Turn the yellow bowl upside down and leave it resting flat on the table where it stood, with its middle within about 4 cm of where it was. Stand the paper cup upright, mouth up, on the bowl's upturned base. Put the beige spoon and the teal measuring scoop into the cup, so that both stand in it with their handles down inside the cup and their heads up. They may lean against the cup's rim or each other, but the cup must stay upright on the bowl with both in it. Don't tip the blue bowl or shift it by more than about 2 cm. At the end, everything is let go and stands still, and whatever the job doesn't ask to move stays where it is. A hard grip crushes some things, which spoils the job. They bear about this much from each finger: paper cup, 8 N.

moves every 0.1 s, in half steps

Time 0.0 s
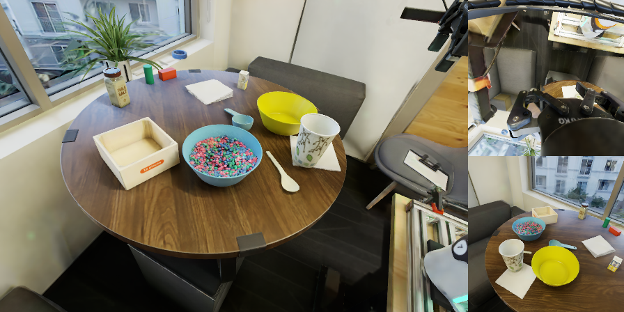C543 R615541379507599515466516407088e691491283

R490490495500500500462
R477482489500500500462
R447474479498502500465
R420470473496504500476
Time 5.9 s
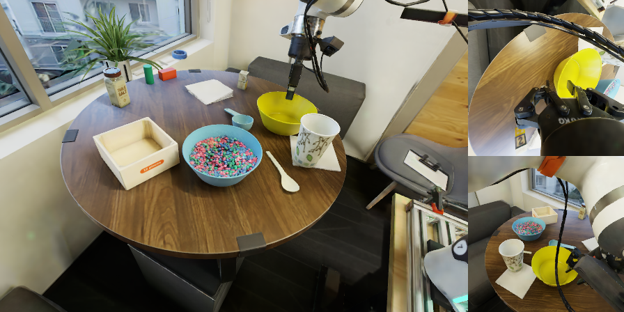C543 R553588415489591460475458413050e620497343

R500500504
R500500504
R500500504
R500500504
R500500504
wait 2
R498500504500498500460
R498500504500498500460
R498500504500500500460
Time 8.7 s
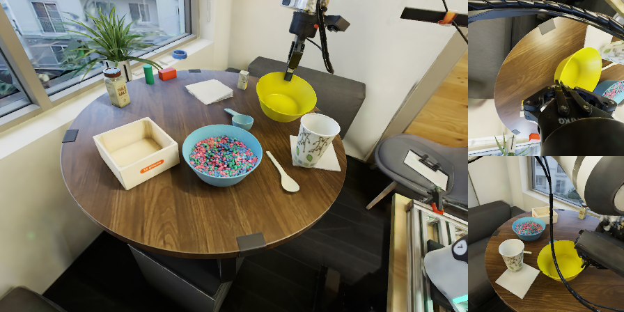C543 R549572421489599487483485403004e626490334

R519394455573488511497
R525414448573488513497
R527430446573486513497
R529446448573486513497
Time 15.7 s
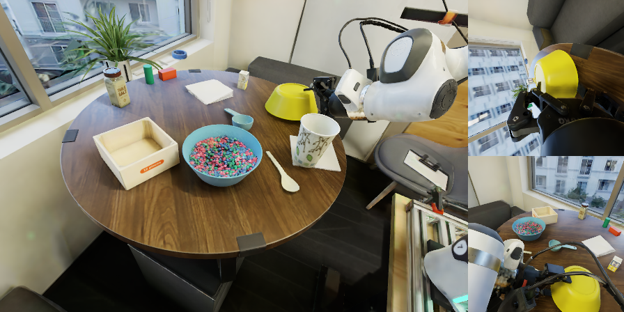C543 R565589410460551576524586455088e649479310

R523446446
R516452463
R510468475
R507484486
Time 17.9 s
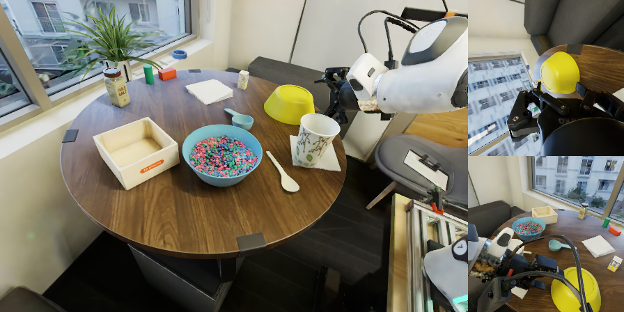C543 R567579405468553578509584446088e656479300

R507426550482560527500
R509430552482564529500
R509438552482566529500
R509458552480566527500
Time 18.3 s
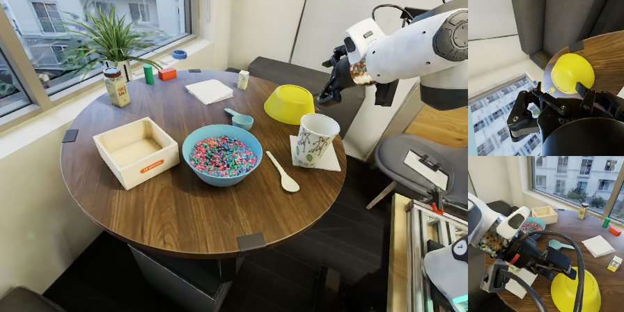C543 R569569411486559580475576439088e656479297

R505474552478568527500
R501494550478568527500
R493512553476568528500
R489522555476568530500
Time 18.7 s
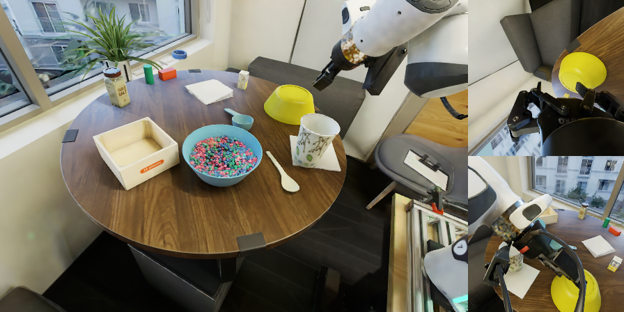C543 R572565416503568574444562445088e654479300

R486528557476570530500
R484528557476572530500
R484526557474574530500
R484524557474574530500
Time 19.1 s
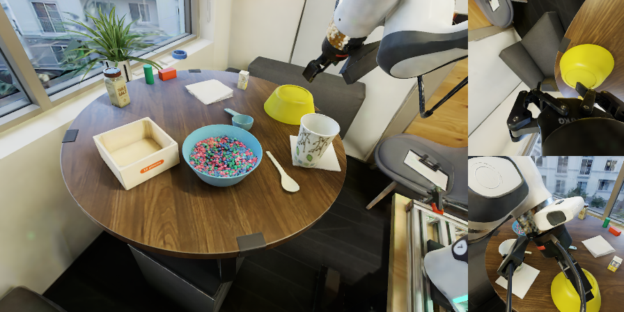C543 R572568422514579560419544462088e648479308

R486524559476574530500
R490526563476574530500
R492530563476574530500
R494542563474576530500
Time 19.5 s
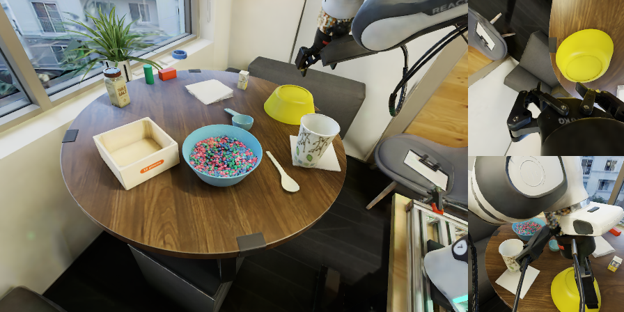C543 R572571427518588543404525489088e642480317

R494554563474576530500
R494574561474576528500
R494590561474576528500
R494602559472574528500
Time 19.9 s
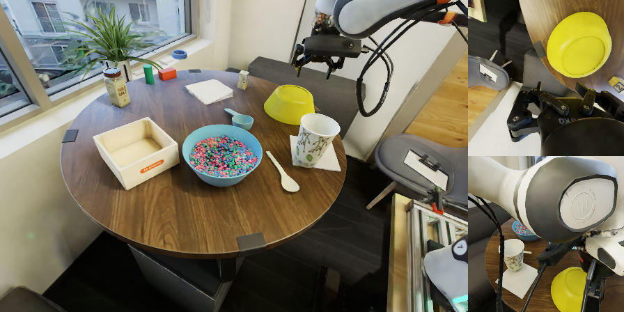C543 R572580433513596525403508522088e637484328

R494606557472574526500
R491600547475564522500
R486594537481554517500
R477578517487538511500
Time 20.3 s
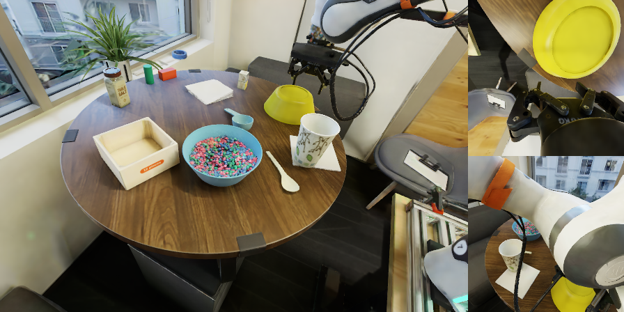C543 R572593438507599509412501548088e633488338

R470562502492526506500
R469542492496516504500
R467526484500512502500
R467518478500508500500
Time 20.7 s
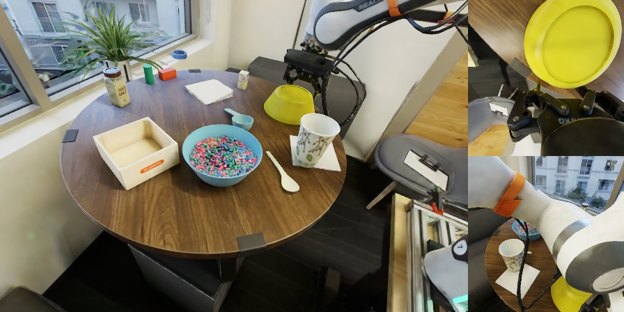C543 R569598436505600507416500554088e631490340

R470516472500508500500
R474516468500506500500
R478514465500506498500
R482512465500506498500
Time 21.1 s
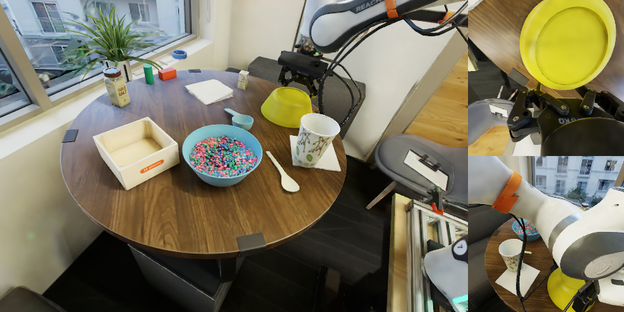C543 R564599432504600506416500554088e630490339

R482510463500506498500
R484508461502506498500
R486508461502506498500
R486508461502506498500
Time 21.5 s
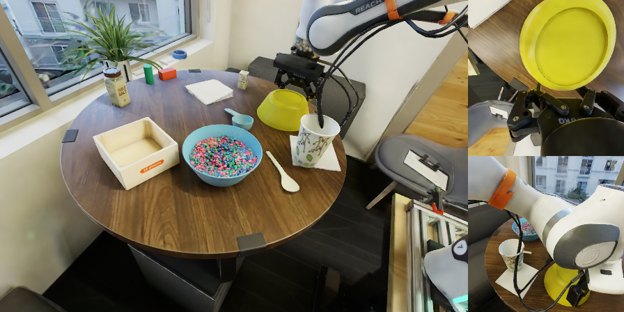C543 R560599427504600506416500554088e630489338

R486508461502506498500
R486508463502506498500
R488508465502506498500
R490508471502506498500
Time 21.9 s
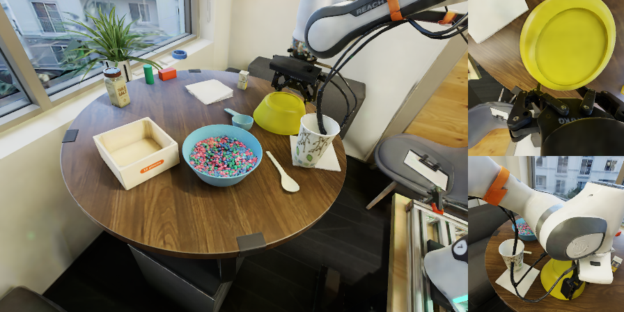C543 R557599422504600506416501554088e629489336

R494508474502506498500
R499508482502506498500
R501508488502506498500
R503508492
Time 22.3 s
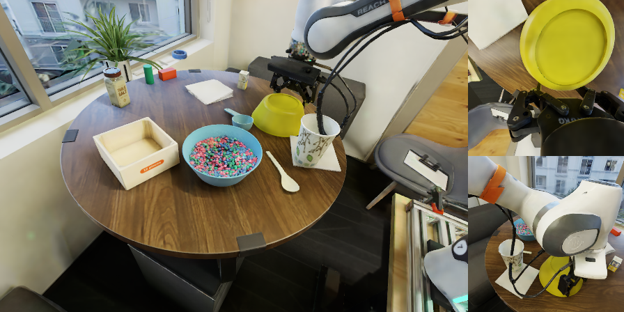C543 R556599420504600506416501555088e629488335

R506508494
R508500499
R512492505
R519478517
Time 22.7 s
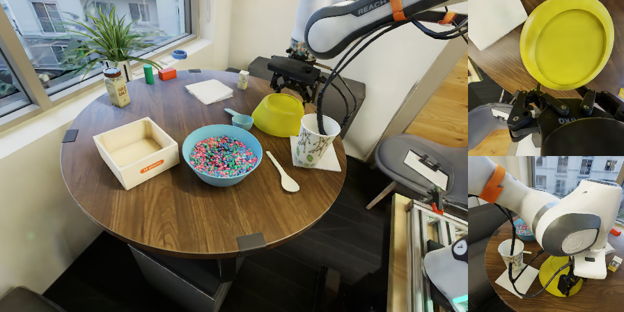C543 R556598420504600506417500555088e630488335

R526466526
R528464530
R528466528
R521476521
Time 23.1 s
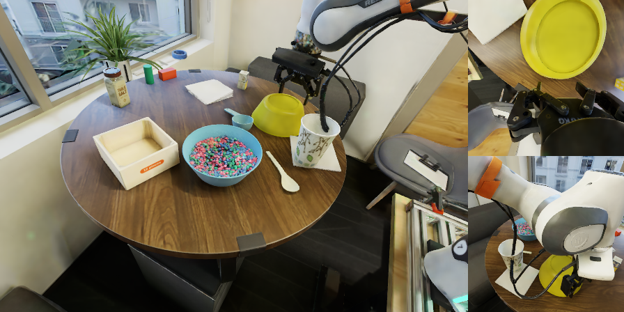C543 R558594423503600508418498557088e631487333

R515486513
R510494507498498494500
R510498505498498494500
R510498505496498494500
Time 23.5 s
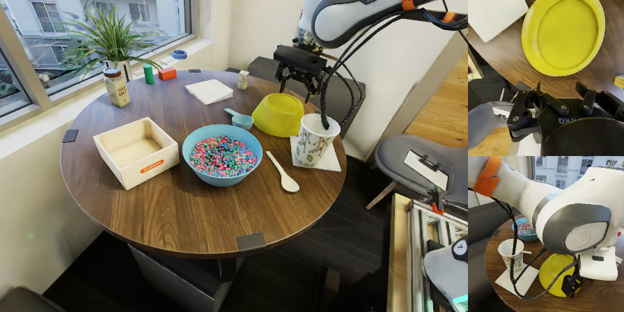C543 R559593423504600507418499557088e632487333

R508498507
R505500510
R501502508
R498506506
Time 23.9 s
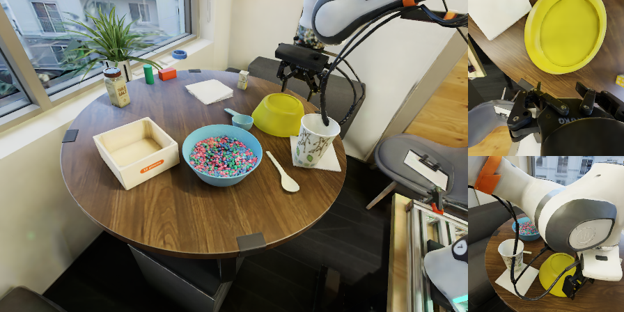C543 R560592424505600506417501556088e632487334

R496508504
R496506504
R498504502
hold
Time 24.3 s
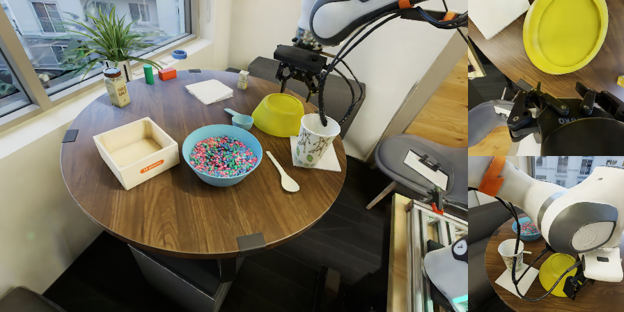C543 R560593424506600506417501556088e631488334

hold
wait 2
R499488488506500496500
R498476476511500491500
R499450448523504483500
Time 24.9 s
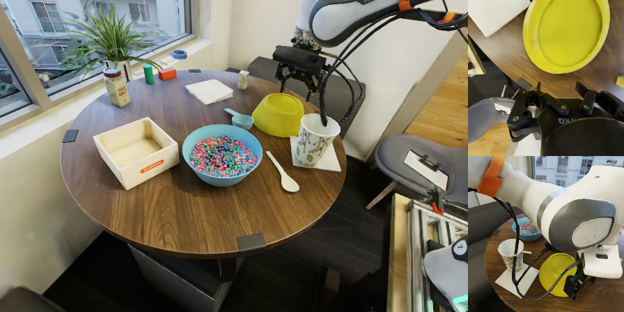C543 R560592424509599509417502555088e631487333

R499424420533506476500
R499400388542506467500
R506386365550506463500
R509394351550502465500
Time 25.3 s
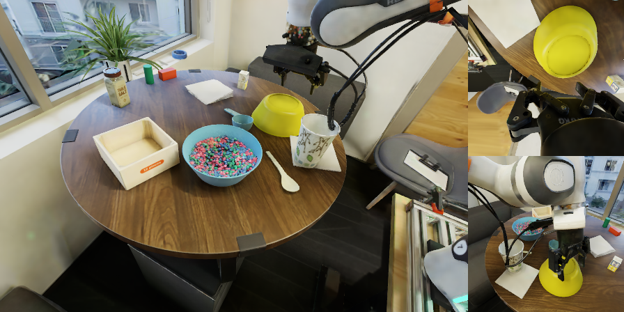C543 R557578411527592529418506556088e633484324

R510408345548500469500
R510438341542496473500
R508462339537492478500
R506482335531488482500
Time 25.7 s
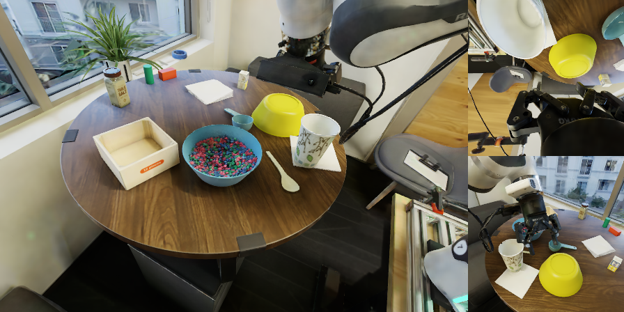C543 R554566387539578548417507555088e636481312

R504490335529486482500
R504502339529484484500
R502510346531482484500
R501540364535480488500
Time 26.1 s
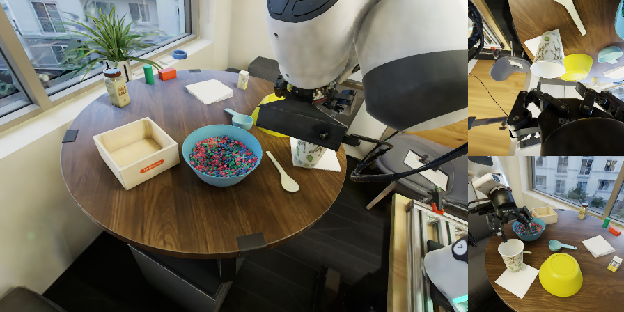C543 R552565362541566563413508548088e636481306

R501566382539478490500
R500596408542478491500
R499616428542480493500
R501608452534484496500
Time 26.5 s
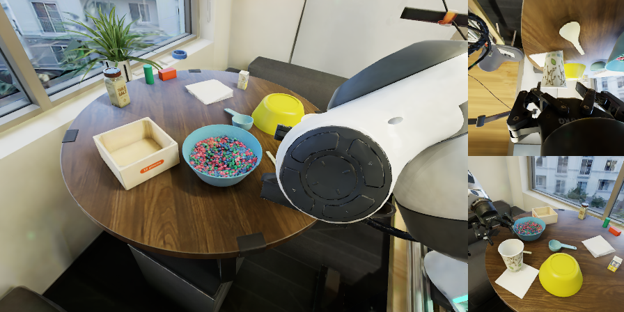C543 R550576347535550580408502539088e630482305

R502590468526488496500
R503558484514494499500
R506530494508498499500
R508512498
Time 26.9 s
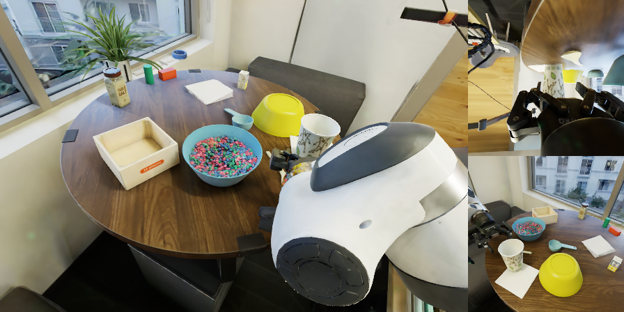C543 R550584345533543584407501536088e623485307

R508504496
R506506496
R506506494
R506506496
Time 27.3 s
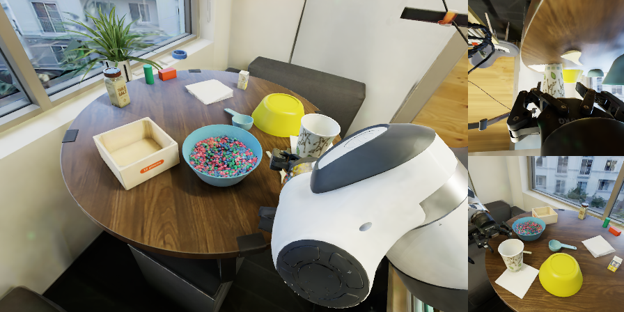C543 R550584344532542585407500536088e622485307

R508506496
R508506499
R508506501
R506504502
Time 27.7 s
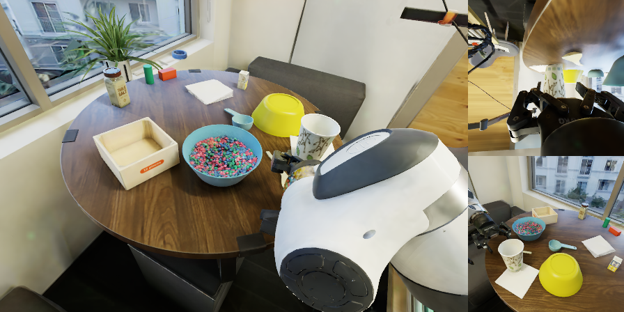C543 R551585344532542585406500535088e622485306

hold
hold
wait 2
R503506512
R507510524
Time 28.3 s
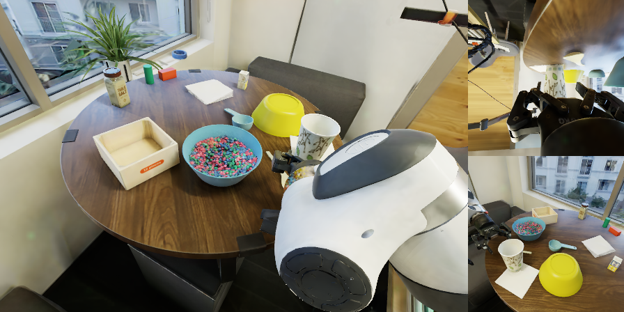C543 R551585344533541585407500536088e622485306

R517522549
R520530569
R525530581
R527524584
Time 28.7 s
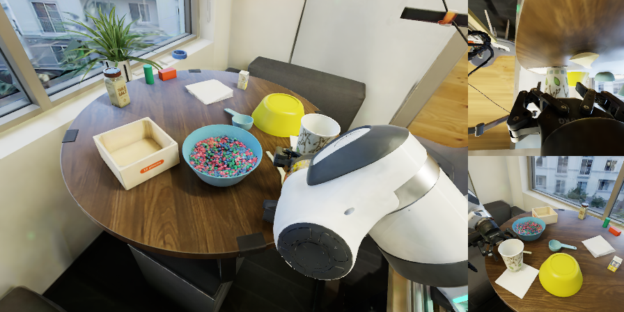C543 R554589353534541585407501537088e623485308

R524512571496496504500
R519504555496494504500
R510496533496494504500
R503494518498494502500
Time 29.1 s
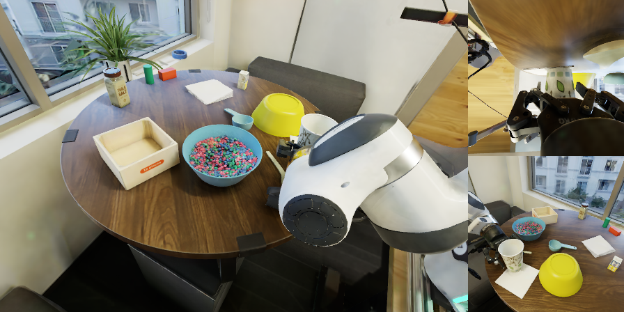C543 R558591361534541584407500538088e625484309

R499494508498494500500
R496496506496494500500
R496498504496494500500
R496496504496494500500
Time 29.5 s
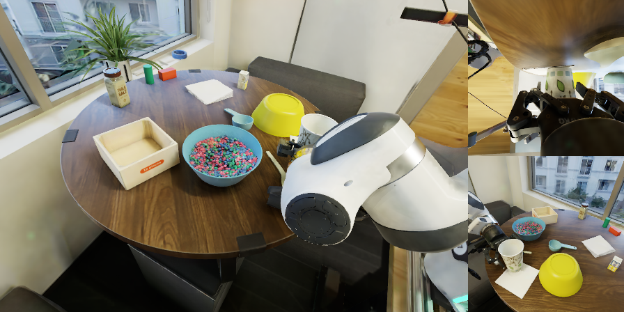C543 R557591361533542585407500537088e625484309

R498496506
R500496504
hold
hold
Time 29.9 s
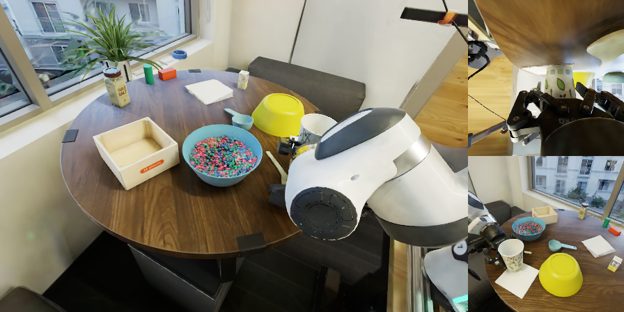C543 R557590362532543585406500535088e627483309

hold
hold
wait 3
R496502494
R493502486
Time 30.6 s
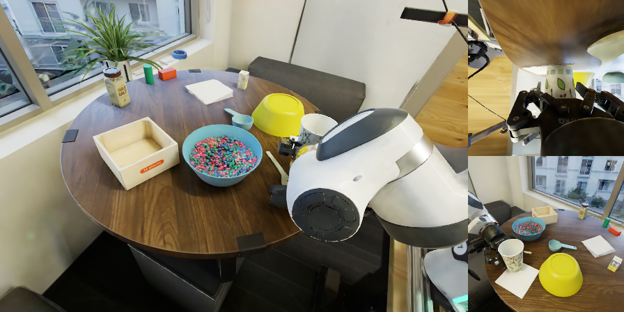C543 R557590362532543585406500535088e627483308

R493502488
R495502490
R498502494
R498502494
R498502496
R498502496
R498502496
R498502496
R498502496
